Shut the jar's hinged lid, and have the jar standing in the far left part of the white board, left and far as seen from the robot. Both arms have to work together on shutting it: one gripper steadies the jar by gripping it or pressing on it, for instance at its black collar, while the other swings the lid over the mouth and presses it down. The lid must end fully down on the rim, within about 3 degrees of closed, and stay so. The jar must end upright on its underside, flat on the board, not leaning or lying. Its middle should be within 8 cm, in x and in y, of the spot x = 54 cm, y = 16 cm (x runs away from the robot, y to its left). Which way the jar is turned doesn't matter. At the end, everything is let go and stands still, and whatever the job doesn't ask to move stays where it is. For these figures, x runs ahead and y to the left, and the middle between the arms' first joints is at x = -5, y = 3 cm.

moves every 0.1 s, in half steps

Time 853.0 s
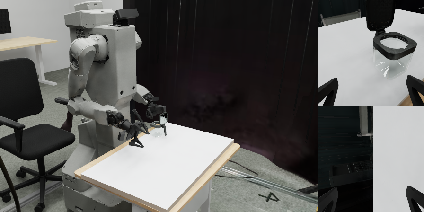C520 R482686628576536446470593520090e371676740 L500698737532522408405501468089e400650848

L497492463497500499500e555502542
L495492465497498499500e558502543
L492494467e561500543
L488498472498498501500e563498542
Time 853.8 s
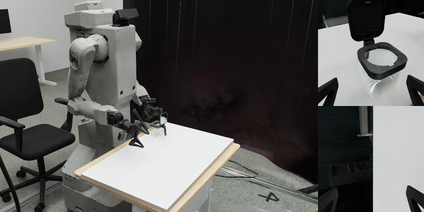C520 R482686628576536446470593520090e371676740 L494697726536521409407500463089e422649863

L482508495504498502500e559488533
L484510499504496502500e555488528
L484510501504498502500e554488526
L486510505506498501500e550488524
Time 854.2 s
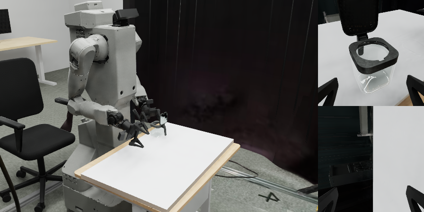C520 R482686628576536446470593520090e371676740 L491699726538524411408499461089e432647868

L488512508506498501500e545488520
L488510508506498501500e540488516
L491510508e533490514
L493508507504500502500e527492511
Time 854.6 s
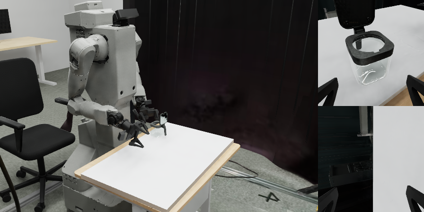C520 R482686628576536446470593520090e371676740 L488701727539527412408500460089e439644872

L497508507e522494507
L499504503e515498504
Le507500500
hold
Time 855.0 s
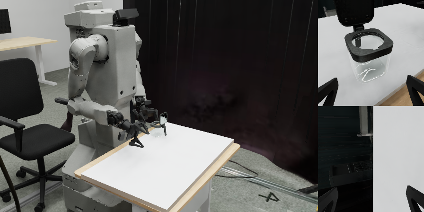C520 R482686628576536446470593520090e371676740 L488702728539527412408500460089e440644872

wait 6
L501506487502492499500
L505510475502484499500
L511514456500480500500e476552454
L520516448498476501500e481560443
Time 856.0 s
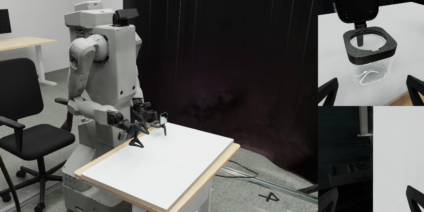C520 R482686628576536446470593520090e371676740 L488705722548529417414499450089e436650866

L534512443499484498500
L546508447498490497500
L538504452
L531504460
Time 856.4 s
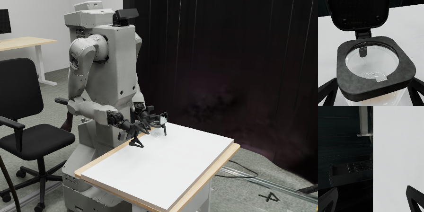C520 R482686628576536446470593520090e371676740 L495706713554528420417500444089e436660856

L521502471
L516502477
L509500484
L503502491
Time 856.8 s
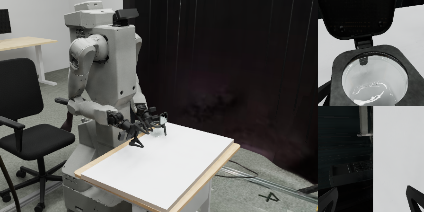C520 R482686628576536446470593520090e371676740 L499706709554527420417501444089e437663853

L502502496501500502492
L499502498501500502492
L499500498500500500485
L499500498500500500485
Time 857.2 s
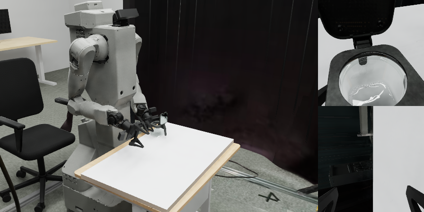C520 R482686628576536446470593520090e371676740 L499707709554528420417500444081e437663853

L499500498500500500485
L499500498500500500492
L500500500500500500492
L500500500500500500492
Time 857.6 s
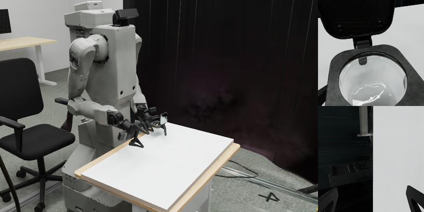C520 R482686628576536446470593520090e371676740 L499707709554528421417500444081e437664852

hold
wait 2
R518498509488488501485 L506490498500502500490
R537494516478478503485 L512478497500504500490
R559494525467464505467e427520385 L534468489500508500490
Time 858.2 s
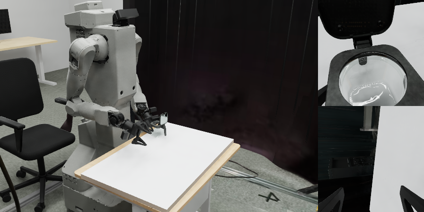C520 R486686631581532451467594509067e368677735 L499706708551531420416499446081e439664852

R569490526460456505475e426522357 L558458482498510497490
R582486531448446506461e437522337 L582454475497508495490
R594488538440438507475e455522325 L591458470497508495490
R604488545435432508467e475518314 L590466465495508496490
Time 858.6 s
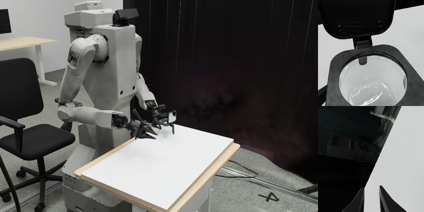C520 R498684635590525465467592480013e360680716 L513701704546531417413499452081e450667850

R608488545434430509481e492514307 L591474467497506495490
R608488545434430509495e511508299 L592480468498506497490
R609490542431430509500e528500297 L592482468498506497490
R608490540431430509500e544492298 L594484467498506497490
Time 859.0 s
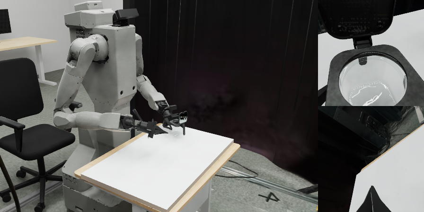C520 R513682643597520490478579443000e361682691 L530700698542531414410499456081e461671843

R600492533435434508500e556484309 L594486467497506495490
R573492518451452507500e549484352 L561486480497504495490
R568492514455456504500e554478366 L561488480498504497490
R549494505468470503500e542482406 L536490485
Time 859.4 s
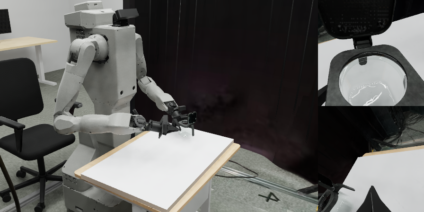C520 R526681649596524514497558419000e369680667 L542700694539530413409499459081e470673837

R548492503471474503500e547480417 L557496481498504497490
R538494506478478503500 L543488485
R541494511475476502500 L561494480496502498490
R536490502477480501500 L540492485
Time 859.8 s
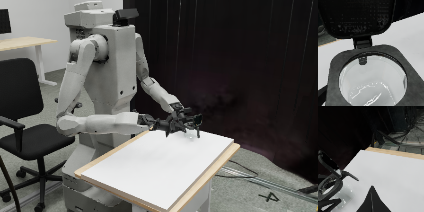C520 R534681653592529526511544411000e377676654 L550702691537530412408500461081e476674833

R541492503475478502500 L557498481498504497490
R538490506478480500500 L538492484496504498490
R542492505477478501500 L542498483
R538492506478478503500 L525494490
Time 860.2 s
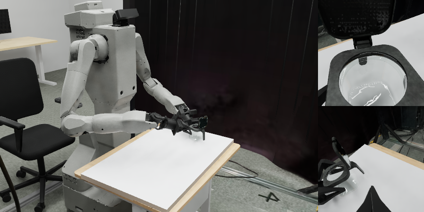C520 R541681656586536536526531408000e387672644 L558705689535530412407500463081e481674829

R552494508469470504500 L529504485496502498490
R567490517460460501500 L523506487
R583488519451452502500e625434424 L525506490
R583486519452452504500e628430432 L514504495
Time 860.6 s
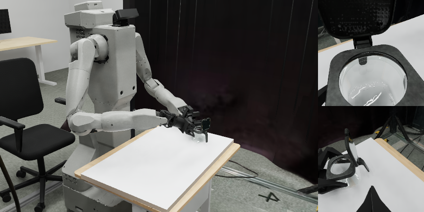C520 R550682660577545545544515411000e400666635 L562707687535529411407500464081e483675826

R583486519452454504500e628428439 L506504498
R564486509462466502500e600442456 L503502498
R548484506476476500500e572458470 L502502499
R530484499487488499500e542474483
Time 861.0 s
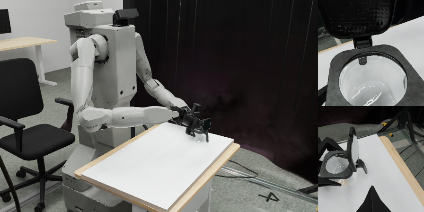C520 R558681663568554550559501419000e412659629 L562707687535528411407500463081e483675825

R514488493
R502498496
R499504498
R499504498
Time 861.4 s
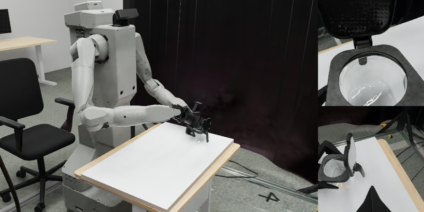C520 R559679662568554549559500419000e415658629 L562707687535528411407500464081e483675825

hold
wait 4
R520506515
R541510532
R558510550
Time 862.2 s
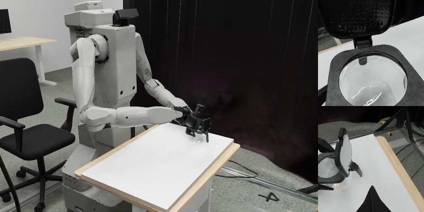C520 R563684664567556548558500419000e418658631 L562707687535528411407500464081e483675825

R566498561
R551490560
R534486554
R491490564
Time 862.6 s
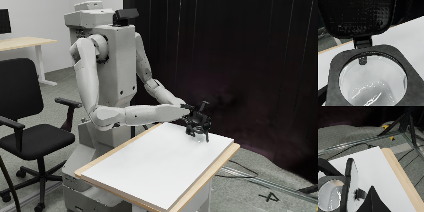C520 R571682675568555549558500419000e426661637 L562707687535528411407500464081e483675825

R460494573
R446514578
R447542568
R461554546
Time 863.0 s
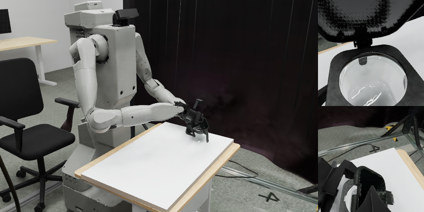C520 R563686689568554549559500419000e420665641 L562707687535528410407500464081e483675825

R472552534
R487544516
R498538504
R502530496
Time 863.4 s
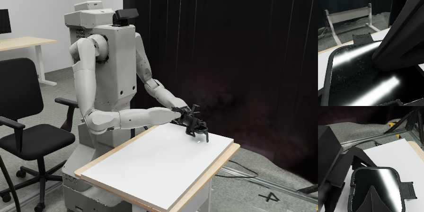C520 R560694692568554550559500419000e417668643 L562707687535528411407500464081e483675825

R502522499
R500514500
R499514498
R497512499
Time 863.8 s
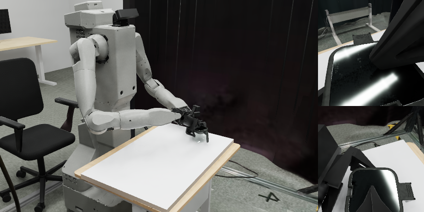C520 R561694691568553550559500419000e417668643 L562707687535528411407500463081e483675825

R497514499
R497514499
R497512499
R497512499
R497512499
R494496495 L500498500500500500514
R492478491 L500500500500500500510
R485454481 L500498500500500500508
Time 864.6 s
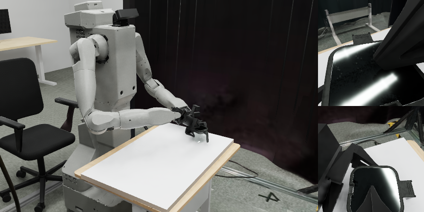C520 R559693691567555549559500419000e416667642 L562707687535528410407500464089e483675825

R480436470
R475432456 L496498512
R471442450 L491496526
R466454446 L480488552
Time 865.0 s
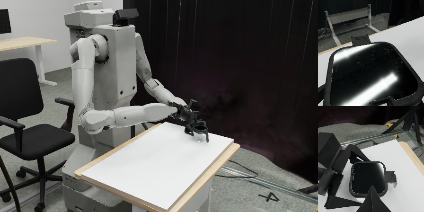C520 R554683683568555549559500419000e411664636 L561705689535527410407500464089e482674828

R462464441 L473488577
R460476438 L470476584
R459482436 L469468579
R462492448 L476462557
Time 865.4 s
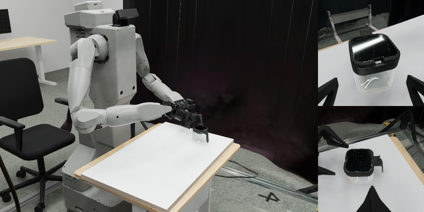C520 R547678670568555548558499419000e404660629 L556699704535527410407500464089e479668842

R467498459 L482464541
R482496481e479484480 L489482520
R494494499e494490487 L495494506
R499490506
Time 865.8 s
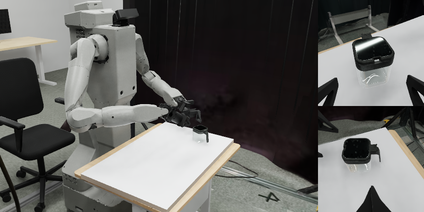C520 R543680666567556549558500419000e399658626 L554695708535527410407501464089e478665848

R505484504
R505484504
R504486502
R504490502
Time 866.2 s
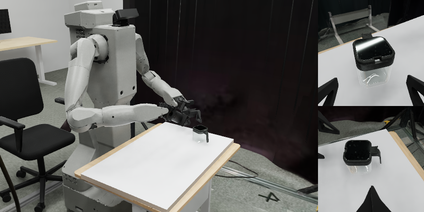C520 R543679667567555549559500419000e399658626 L555695708535527410407501464089e478665848

R501494502
hold
hold
hold
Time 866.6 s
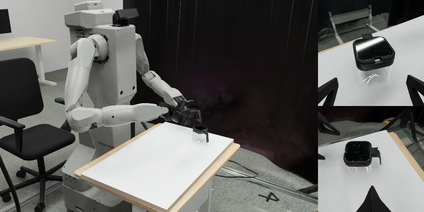C520 R543679667567555549559500419000e399658625 L555695708535528410407501464089e478665848

hold
hold
hold
hold
